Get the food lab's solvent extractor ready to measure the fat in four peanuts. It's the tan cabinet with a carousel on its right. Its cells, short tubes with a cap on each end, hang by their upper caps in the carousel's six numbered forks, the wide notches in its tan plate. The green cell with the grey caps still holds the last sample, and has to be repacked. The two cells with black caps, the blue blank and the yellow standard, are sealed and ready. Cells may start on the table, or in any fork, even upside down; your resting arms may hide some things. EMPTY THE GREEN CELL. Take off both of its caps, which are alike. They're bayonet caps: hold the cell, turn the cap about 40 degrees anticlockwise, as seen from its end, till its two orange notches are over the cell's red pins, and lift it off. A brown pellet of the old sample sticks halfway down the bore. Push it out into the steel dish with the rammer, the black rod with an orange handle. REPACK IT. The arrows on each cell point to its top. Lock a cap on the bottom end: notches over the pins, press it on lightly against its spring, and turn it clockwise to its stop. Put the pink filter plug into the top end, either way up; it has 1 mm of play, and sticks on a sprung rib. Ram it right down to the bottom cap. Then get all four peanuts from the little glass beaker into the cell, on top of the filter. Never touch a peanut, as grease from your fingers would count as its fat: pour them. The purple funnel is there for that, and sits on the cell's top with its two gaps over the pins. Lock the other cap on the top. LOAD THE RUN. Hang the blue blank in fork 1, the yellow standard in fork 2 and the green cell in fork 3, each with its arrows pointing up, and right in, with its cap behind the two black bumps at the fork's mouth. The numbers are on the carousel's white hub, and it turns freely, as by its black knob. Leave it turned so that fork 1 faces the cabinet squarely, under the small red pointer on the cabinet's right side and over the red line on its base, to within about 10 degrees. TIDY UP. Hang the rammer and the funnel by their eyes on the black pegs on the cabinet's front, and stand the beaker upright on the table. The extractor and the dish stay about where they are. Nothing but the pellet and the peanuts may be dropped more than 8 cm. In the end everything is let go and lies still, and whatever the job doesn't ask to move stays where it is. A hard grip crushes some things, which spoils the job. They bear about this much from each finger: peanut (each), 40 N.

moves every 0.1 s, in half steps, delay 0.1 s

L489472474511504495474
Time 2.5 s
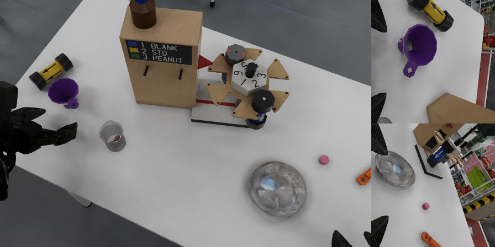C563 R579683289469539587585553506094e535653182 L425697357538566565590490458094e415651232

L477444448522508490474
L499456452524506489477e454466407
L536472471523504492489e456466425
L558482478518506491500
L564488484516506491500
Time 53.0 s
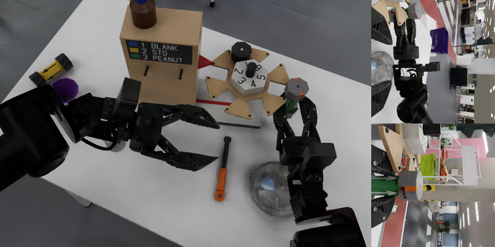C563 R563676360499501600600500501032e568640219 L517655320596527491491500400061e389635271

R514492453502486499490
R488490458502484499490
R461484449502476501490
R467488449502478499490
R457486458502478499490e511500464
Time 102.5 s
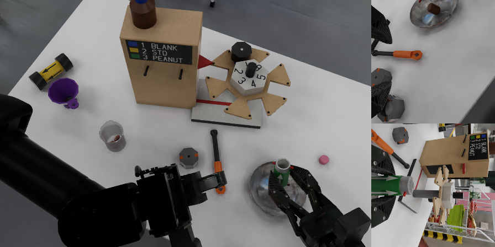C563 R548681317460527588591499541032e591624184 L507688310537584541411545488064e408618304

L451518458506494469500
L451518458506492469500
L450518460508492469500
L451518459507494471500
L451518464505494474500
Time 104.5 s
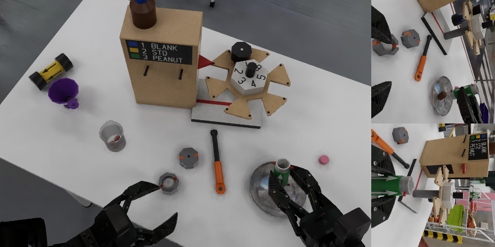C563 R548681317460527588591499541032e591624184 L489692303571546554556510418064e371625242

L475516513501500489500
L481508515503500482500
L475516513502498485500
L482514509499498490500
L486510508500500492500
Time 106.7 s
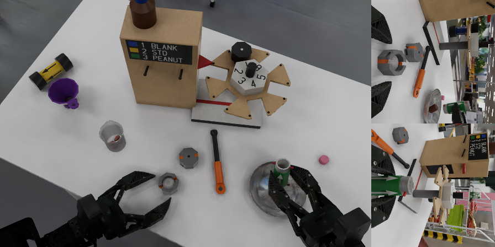C563 R548681317460527588591499541032e591624184 L488701313578528556558500418064e379634238

L514506506
L512506507
L512506505
L510506506
L510506506
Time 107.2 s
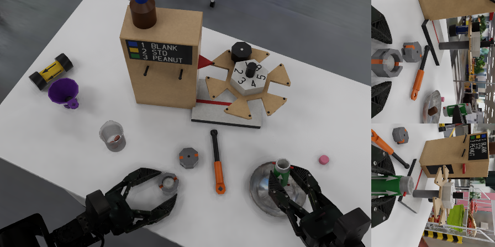C563 R548681317460527588591499541032e591624184 L492702315578528556558500418064e382637239

L507504504
L504502499500500500470
L501502498500500500470
L499502498500500500477
L499502498500500500489
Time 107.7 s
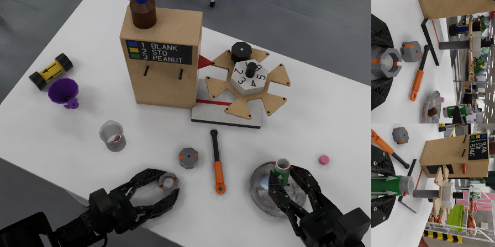C563 R548681317460527588591499541032e591624185 L493703316578527556558500418046e383637240

L499502498500500500489
L499502498500500500489
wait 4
R469480502505488503490 L504466499500502500490
R439460504508478508490 L506432500500504500490
R434450508510476508490 L521432509502512499490
R438454507510478508490 L536460509502520499490
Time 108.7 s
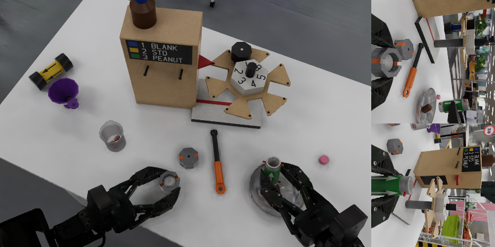C563 R539675317449522583585501552032e590626187 L495695315581528552554500416046e380635242

R444458507510480506490 L539472512502522499490
R439470506508480506490 L542478511502522499490
R435476505510478508490 L546480510502524499490e520514534
R441482504508480508490e475530521 L540484510501520498490
R441494506508482506490e468534526 L535484515501516498490
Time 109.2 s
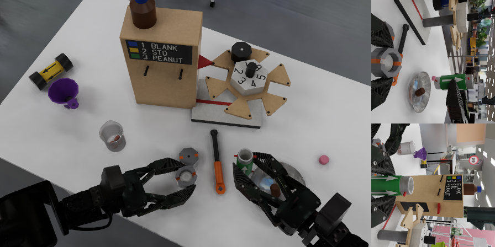C563 R522668318432511573573501568032e587630193 L505691316590528534536500407046e382636251

R442502508508484506490 L534488511502516499490
R446506507508484506490 L532486510502516499490
R466504505505490503490 L521488507501510498490
R472504504503492503490 L508492508
R471504502503490503490 L502496501
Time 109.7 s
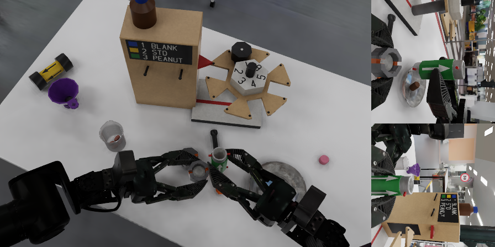C563 R511668319424505564565500576032e580636199 L511690317593528525526500403046e385638256

R474506503503492503490 L502494501
R480504503504494501490 L502492501
R482502501502496501490 L502492501
R486500502502496501490 L501496502
R488502501502496501490 L501496502
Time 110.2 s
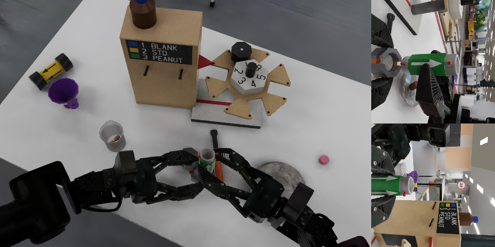C563 R505670319420502560560500580032e577639203 L511689317593527525526500403046e385638256

R488502501502496501490
R486502502
R490500501502496501490
R494500502
R501500502
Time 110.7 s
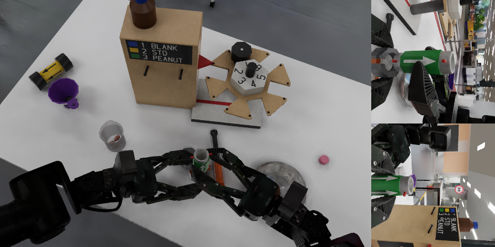C563 R503670319418500558558499582032e575640205 L512689317593527525526500403046e385638256

hold
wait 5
L501498502499500502490
L501496504
L501486504
L500484500
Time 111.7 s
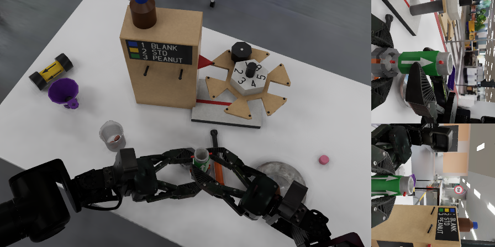C563 R503670319418500558558499582032e575640205 L512688318593528525526500403046e385637257

L498488501
L498496499
L498500501
L500498500
L500494500
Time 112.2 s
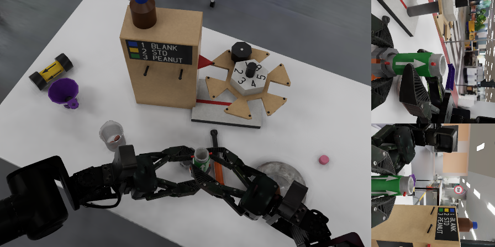C563 R503670319418500558558499582032e575640205 L511686318593528525526500403046e384637257

L499490498
L501484498
L501482498
L500490500
hold
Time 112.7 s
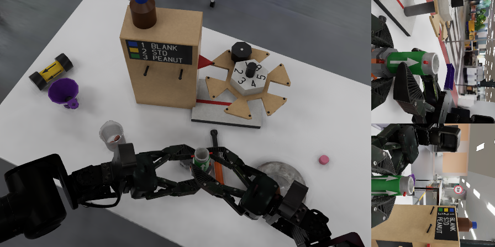C563 R503670319418500558558499582032e575640204 L512683318593528525526500403046e383636257

hold
hold
R501502502500514500490 L498500501500484500490
R501500504500528500490 L497500503500470500490
R501502498498534501490 L499502498498466501490
R504500499500536500490 L500500500500464500490
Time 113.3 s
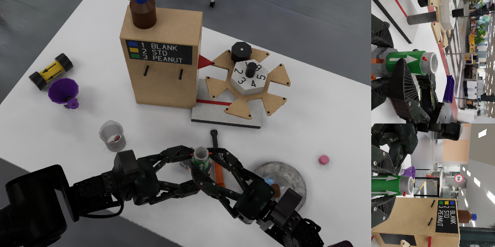C563 R503670321429500571571499571032e574641199 L511683319587528541542501409046e384637252

R503498497500534500490 L499500498500466500490
R503500497499532502490 L499502498498468499490
R502498499501518502490 L501500498498482499490
hold
R499496502
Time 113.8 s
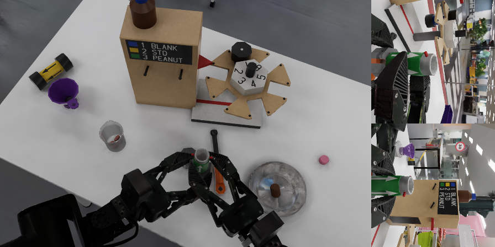C563 R504670320445500584584499555032e572642192 L511683319577529557560500420046e387640243

hold
R501496502
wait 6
L500500500500500500519
L500500500500500500519
L499502498500500500516
L499504498500500500507
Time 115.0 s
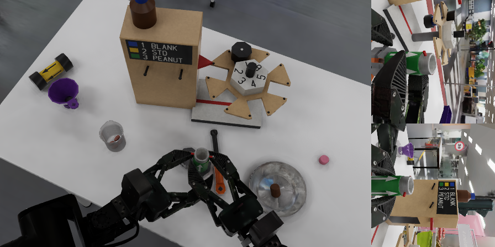C563 R504670320446500584584499554032e572642192 L511682320577528558560500420062e387641243

L499506498
L499506498
hold
hold
hold
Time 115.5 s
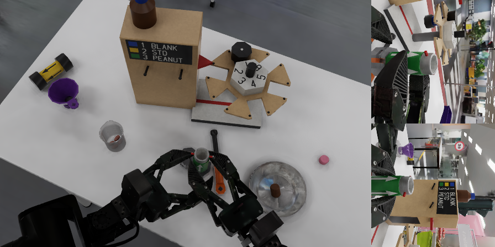C563 R504670320446500584584499554032e572642192 L511683319576528558560500420064e386639242

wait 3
L482492486
L465486472
L454486469
L455486471
R522492482500510500490 L472492483
R546486463500522500490 L489496497
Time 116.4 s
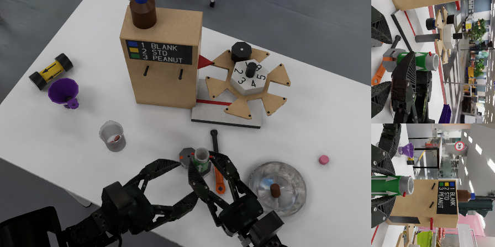C563 R506669320448499586586499552032e573641189 L503680312577528558560499420064e380635239

R545490459498522501490 L497496503
R543488459500522500490 L510516506499502504476
R550484457500524500490 L523536508498506507476
R551486453500524500490 L531542508499508504481
R550484455500524500490e501480442 L548524510499508504492e542534511
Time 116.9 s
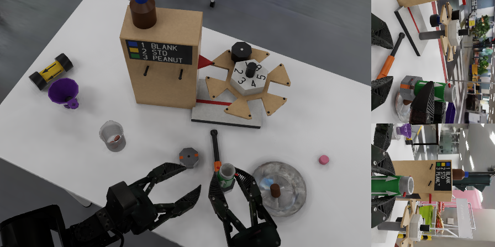C563 R520665309469500595595499531032e576636177 L506686313578531554557501418042e383637241

R548484456498524501490e497480445 L565508511497506505500
R550486455498526501490 L575492517499506502500
R533492468500516500490 L553492510
R531492469500516500490 L551494511499506502500
R546486464499522498490 L563500510498508507500
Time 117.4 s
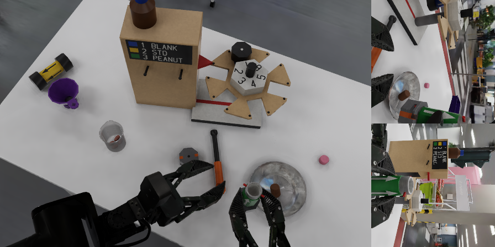C563 R531662300489500599599500511032e577631166 L521688315579536549552501415040e394645246

R547484458500522500490 L577490516499506504500
R531490471500516500490 L555494510499504502500
R529492471500514500490 L552496508499506502500
R540488466500518500490 L561502512497508505500
R544488463500522500490e495482468 L575494515499508504500
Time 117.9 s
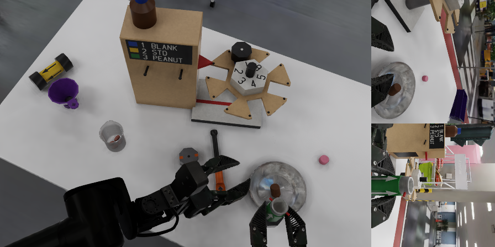C563 R542659291506500600600500494032e578627160 L537688317580540544547501412040e407649253

R526490474500514500490e491490475 L553494510e551512519
R509498489 L552496508499504502500e551508521
R503500497 L561502510495506505500
L575492515497508505500
L553494510
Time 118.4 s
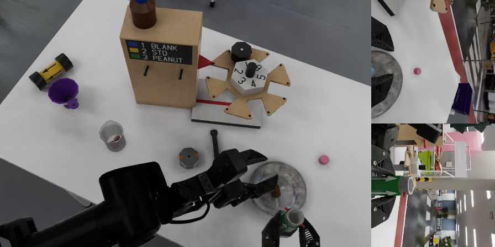C563 R546658288512500599599500488032e577625157 L552687320581545538542501409040e422651261

L553500510499506502500
L561510512497508505500e555488547
L567502517499506504500e558484552
L548502516501504504500
L536508511499504502500
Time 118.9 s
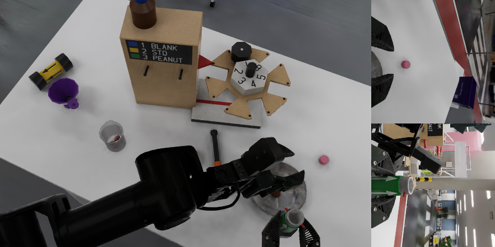C563 R546658288512500599599500488032e577625157 L566688322581548533538501407040e434649270

L530514510499504502500
L528512511e522484533
L523510508501502502500e516482535
L513510511
L509508510501502502500
